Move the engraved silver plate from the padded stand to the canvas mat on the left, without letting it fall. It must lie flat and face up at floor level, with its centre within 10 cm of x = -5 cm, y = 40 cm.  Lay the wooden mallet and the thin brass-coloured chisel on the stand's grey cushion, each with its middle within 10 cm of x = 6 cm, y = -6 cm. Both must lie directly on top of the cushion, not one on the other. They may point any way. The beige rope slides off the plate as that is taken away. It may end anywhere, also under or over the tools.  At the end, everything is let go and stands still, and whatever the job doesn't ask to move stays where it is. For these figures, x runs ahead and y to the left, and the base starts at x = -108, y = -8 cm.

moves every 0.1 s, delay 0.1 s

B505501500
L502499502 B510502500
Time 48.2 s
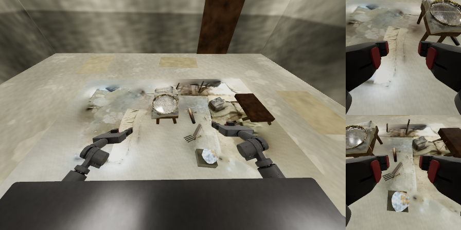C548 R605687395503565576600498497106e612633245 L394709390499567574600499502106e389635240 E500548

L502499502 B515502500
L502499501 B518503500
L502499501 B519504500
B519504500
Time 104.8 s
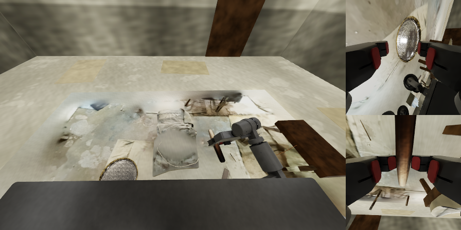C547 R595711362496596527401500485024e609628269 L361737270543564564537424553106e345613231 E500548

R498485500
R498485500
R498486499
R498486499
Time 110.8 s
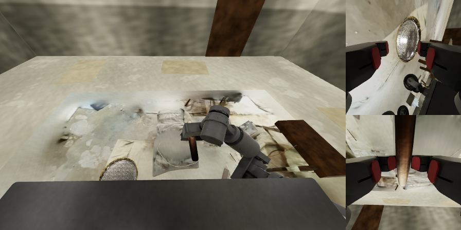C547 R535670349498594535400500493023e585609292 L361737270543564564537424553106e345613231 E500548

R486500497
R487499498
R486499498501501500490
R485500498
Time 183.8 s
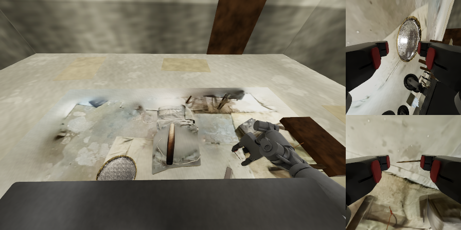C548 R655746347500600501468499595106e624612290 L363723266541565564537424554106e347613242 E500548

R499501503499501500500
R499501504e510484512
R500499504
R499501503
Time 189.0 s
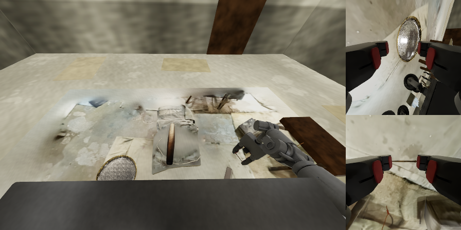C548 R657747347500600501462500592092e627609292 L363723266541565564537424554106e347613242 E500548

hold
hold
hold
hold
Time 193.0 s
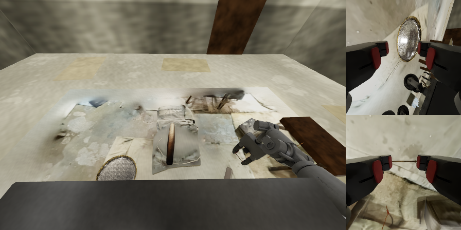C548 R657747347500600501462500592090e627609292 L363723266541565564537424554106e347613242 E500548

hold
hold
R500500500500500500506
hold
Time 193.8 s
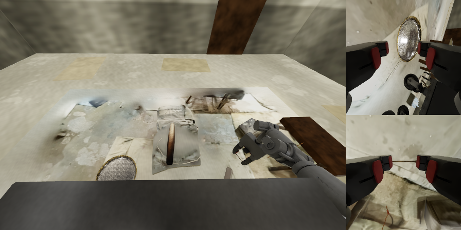C548 R657747347500600501462500592091e627609291 L363723266541565564537424554106e347613242 E500548

hold
hold
hold
R501500501500500500493e503497502
R500500501500500500495e503497502
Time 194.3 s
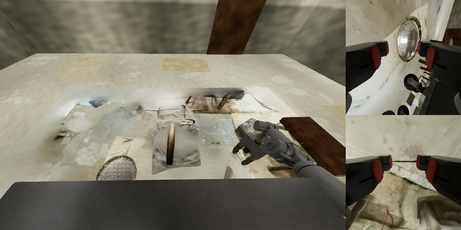C548 R656747347500600500462500592085e627609291 L363723266541565564537424554106e347613242 E500548

R499501500500500500507
hold
hold
hold
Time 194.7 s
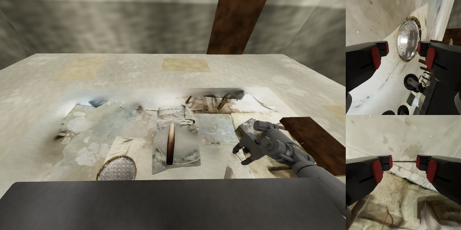C548 R657747347500600500462500592084e627609292 L363723266541565564537424554106e347613242 E500548

hold
hold
hold
hold
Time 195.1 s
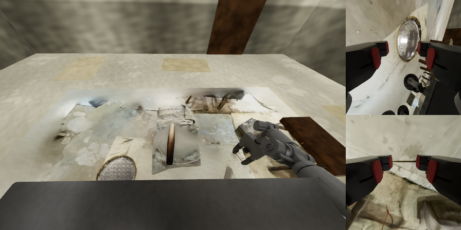C548 R657747347500600500462500592084e627609291 L363723266541565564537424554106e347613242 E500548

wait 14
R500500500501500501495
R500499500502500501495
R500499499502500501508
R500499499503500501495
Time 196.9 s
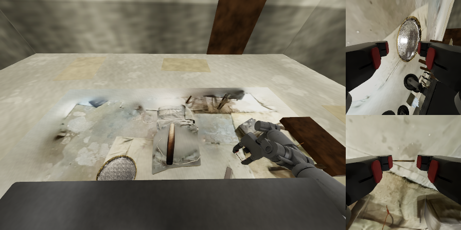C548 R657747348500600502463498593073e627611289 L363723266541565564537424554106e347613242 E500548

R500499499504500502506
R500499499503499502500
R500499499503500501500
R500498499503500501500
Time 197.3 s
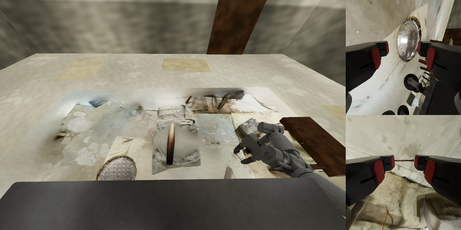C548 R657746348498600507463493592074e626615285 L363723266541565564537424554106e347613242 E500548

hold
hold
hold
hold
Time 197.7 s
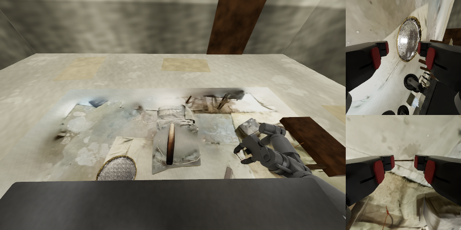C548 R657746348497600508462491592074e626617283 L363723266541565564537424554106e347613242 E500548

hold
hold
hold
hold
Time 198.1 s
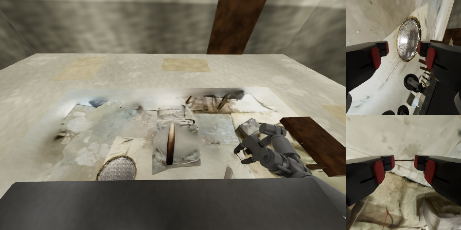C548 R657746348497600508462491592073e626618282 L363723266541565564537424554106e347613242 E500548

hold
hold
hold
hold
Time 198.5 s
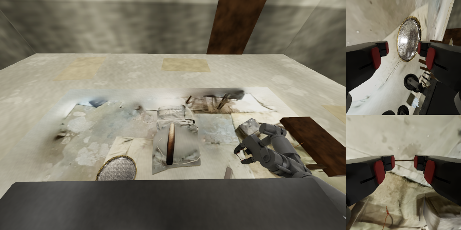C548 R657746348497600509462491592075e626618282 L363723266541565564537424554106e347613242 E500548

hold
hold
hold
hold
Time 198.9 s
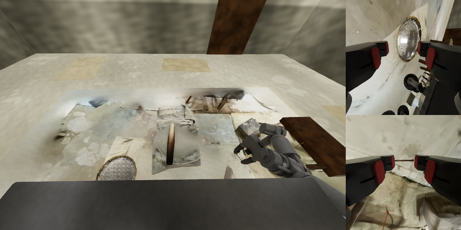C548 R657746348497600509462491592074e626618282 L363723266541565564537424554106e347613242 E500548

hold
hold
hold
hold
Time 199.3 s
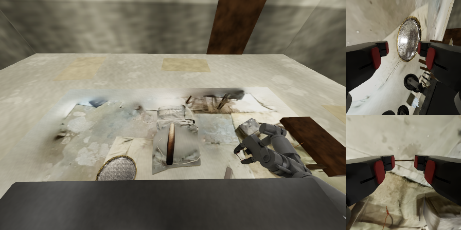C548 R657746348497600509462491592073e625618282 L363723266541565564537424554106e347613242 E500548

hold
hold
hold
hold
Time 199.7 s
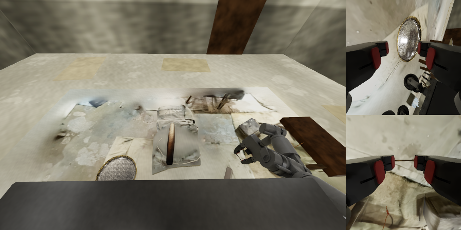C548 R657746348497600509462491592074e625618282 L363723266541565564537424554106e347613242 E500548

hold
hold
hold
hold
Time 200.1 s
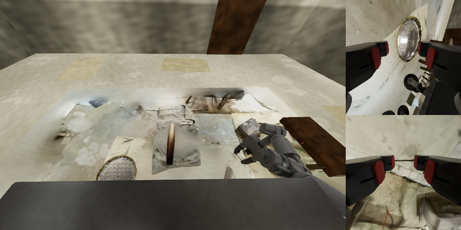C548 R657746348497600509462491592075e625618282 L363723266541565564537424554106e347613242 E500548

hold
hold
hold
hold
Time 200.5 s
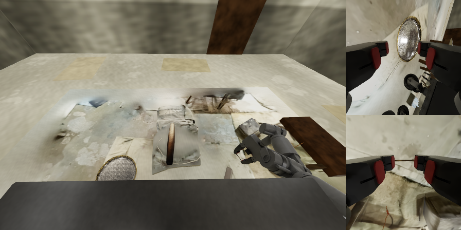C548 R657746348497600509462491592075e625618282 L363723266541565564537424554106e347613242 E500548

hold
hold
hold
hold
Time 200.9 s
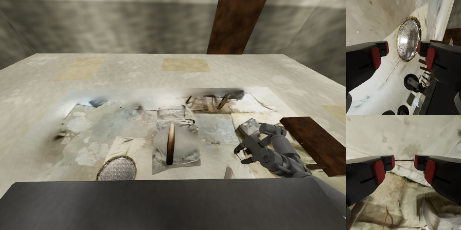C548 R657746348497600509462491592074e625618282 L363723266541565564537424554106e347613242 E500548

hold
hold
hold
hold
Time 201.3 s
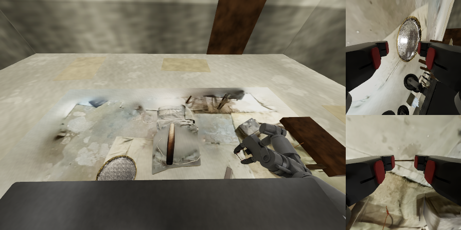C548 R657746348497600509462491592074e625618282 L363723266541565564537424554106e347613242 E500548

hold
hold
hold
hold
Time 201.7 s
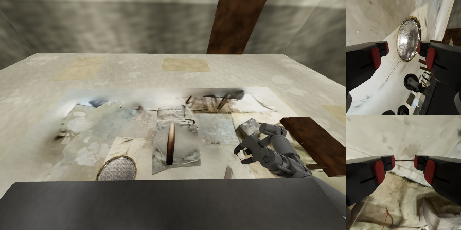C548 R657746348497600509462491592073e625618282 L363723266541565564537424554106e347613242 E500548

hold
hold
hold
hold
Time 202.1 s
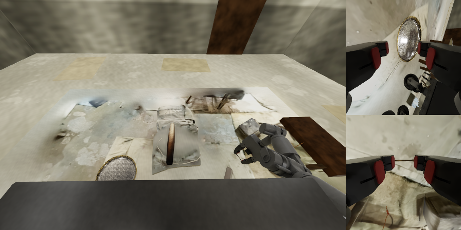C548 R657746348497600509462491592074e625618282 L363723266541565564537424554106e347613242 E500548

hold
hold
hold
hold
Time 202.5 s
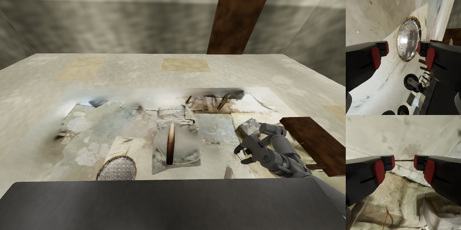C548 R657746348497600509462491592075e625618282 L363723266541565564537424554106e347613242 E500548

hold
hold
hold
hold
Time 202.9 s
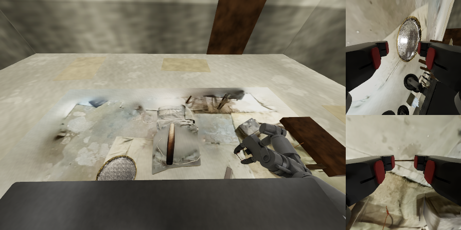C548 R657746348497600509462491592075e625618282 L363723266541565564537424554106e347613242 E500548

hold
hold
hold
hold
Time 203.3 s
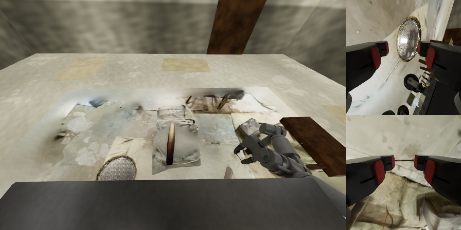C548 R657746348497600509462491592075e625618282 L363723266541565564537424554106e347613242 E500548

hold
hold
hold
hold
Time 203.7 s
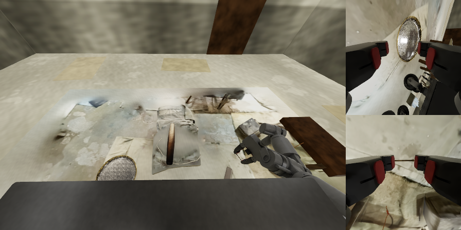C548 R657746348497600509462491592075e625618282 L363723266541565564537424554106e347613242 E500548

hold
hold
hold
R500501500499500499512
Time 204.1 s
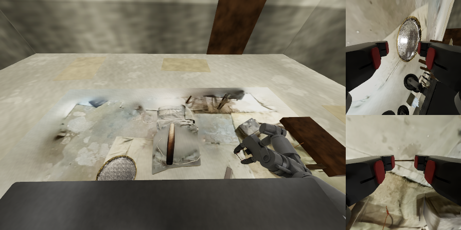C548 R657746348497600509462491592074e626617283 L363723266541565564537424554106e347613242 E500548

R500502500497500499512
R500502501496500499500
R501502501496500498500
R501502500496500498500
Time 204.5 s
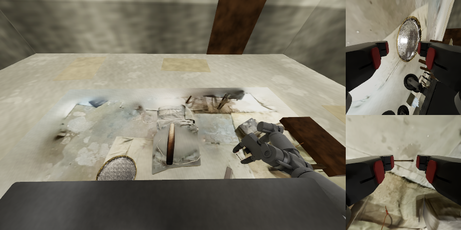C548 R657746348499600504461496592084e627613288 L363723266541565564537424554106e347613242 E500548

R501502500497500499500
hold
R501501500
R500502499
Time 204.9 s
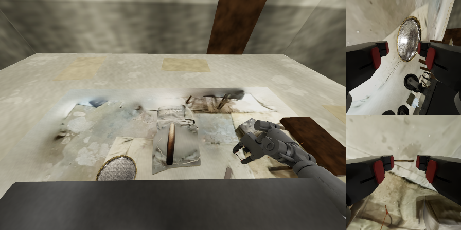C548 R657747348500600501461499592084e628608292 L363723266541565564537424554106e347613242 E500548

R500502499
hold
hold
hold
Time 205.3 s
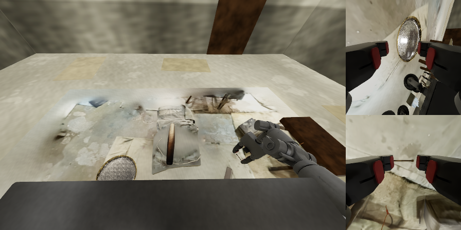C548 R657747348500600501462499593084e628608292 L363723265541565564537424554106e347613242 E500548

hold
hold
R500501499499500499496
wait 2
B500500494
hold
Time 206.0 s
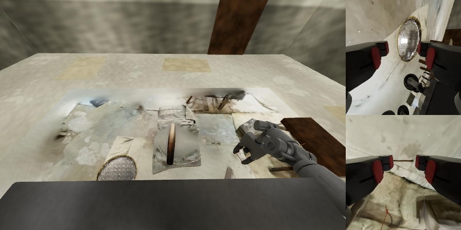C548 R658747348501600500462500593081e628607293 L363723266541565564537424554106e347613242 E500548

hold
hold
R500501500500500500495
R500501500500500500495
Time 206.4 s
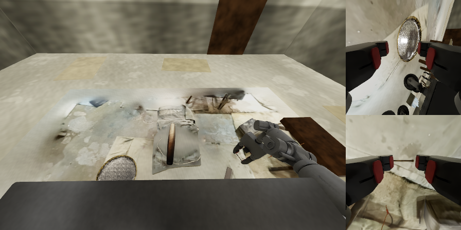C548 R657747348500600500462500593075e628607292 L363723266541565564537424554106e347613242 E500548

R500501499500500500505
R497502496
hold
hold
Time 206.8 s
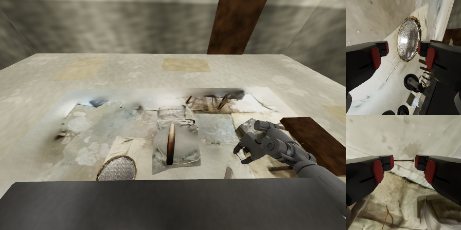C548 R657747348500600501463499593076e628608292 L363723266541565564537424554106e347613242 E500548

hold
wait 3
R500501500500500500496
hold
hold
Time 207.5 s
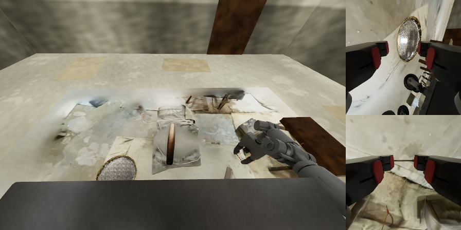C548 R657747348500600501463499593072e628608292 L363723266541565564537424554106e347613242 E500548

hold
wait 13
R500500499500500500496
R500500499501500500500
R500501499502500501511
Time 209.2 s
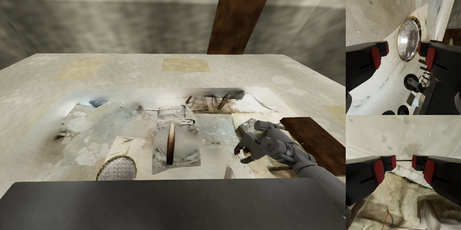C548 R657747349500600502463498593067e627609291 L363723266541565564537424554106e347613242 E500548

R500500499
R500500498501499500500
R500500498502499501500
hold
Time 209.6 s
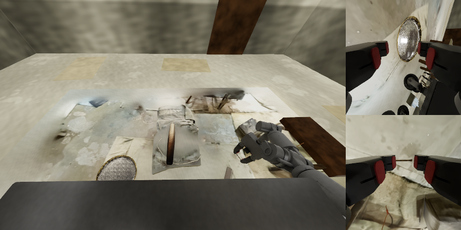C548 R657746348499600505462495592067e626613287 L363723266541565564537424554106e347613242 E500548

R500500499501500500500
R501500499502500500500
R500500499
R500500499502500501500
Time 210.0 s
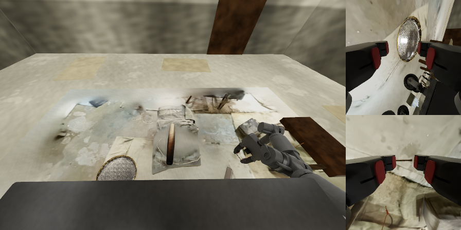C548 R657746348498600507462493592066e626616285 L363723266541565564537424554106e347613242 E500548

hold
R499501498
hold
hold
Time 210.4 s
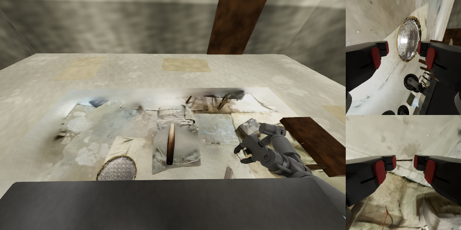C548 R657746348497600509463491592066e626617283 L363723266541565564537424554106e347613242 E500548

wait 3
R501501497
R501501495
R501500492
R502500490
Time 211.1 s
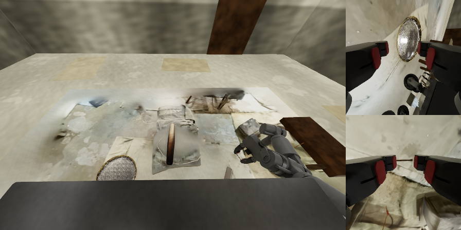C548 R657746347497600509462490592065e625618281 L363723265541565564537424554106e347613242 E500548

R501501493
R501501493
R502501491
R501501491
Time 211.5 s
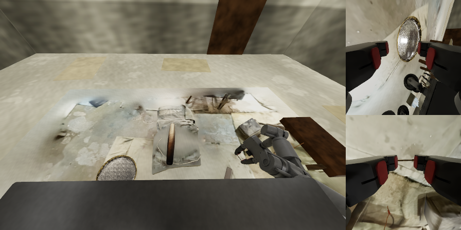C548 R658746345497600509462490592064e625620279 L363723265541565564537424554106e347613242 E500548

R501501492
R501501492
R501500492
R501500493
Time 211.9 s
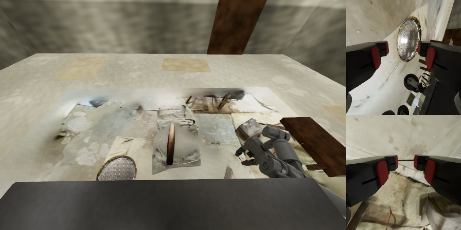C548 R659746342497600509462490592065e625622276 L363723265541565564537424554106e347613242 E500548

R501501494
R501501494
R501500494
R500500496
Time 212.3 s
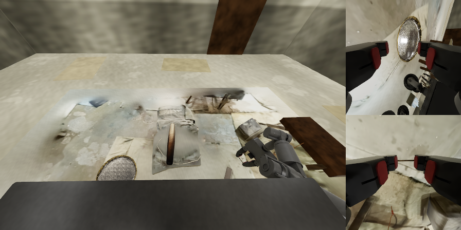C548 R660746340497600509462490592067e625623275 L363723266541565564537424554106e347613242 E500548

R500501496
R501501495
R501500494
R501500494
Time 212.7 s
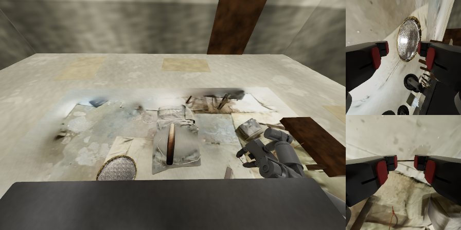C548 R660746338497600509462490592067e624624273 L363723265541565564537424554106e347613242 E500548

R500501495
R500501496
R501500495
R500500496
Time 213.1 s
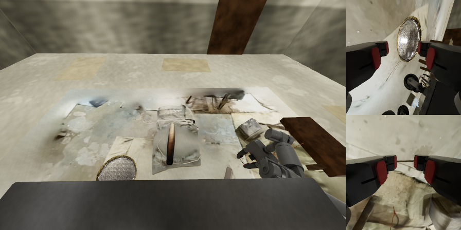C548 R660746337497600509462490592068e624624272 L363723265541565564537424554106e347613242 E500548

R500500498
hold
hold
hold
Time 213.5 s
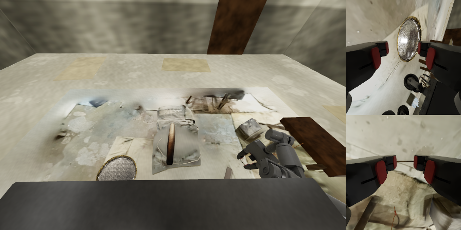C548 R660746336497600509462491592067e624625272 L363723265541565564537424554106e347613242 E500548

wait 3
R500495501500498500500
R499489502500496500500
R498488502499496500500
R498494502499490500496
R499498503500483499495
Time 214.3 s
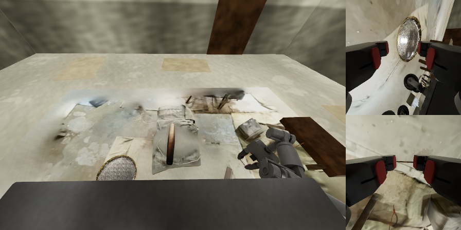C548 R659743335496600507456492589065e624624272 L363723266541565564537424554106e347613242 E500548

R499499504500481499500
R500499504499482499500
R499500504499482499496
R499500505500481499489
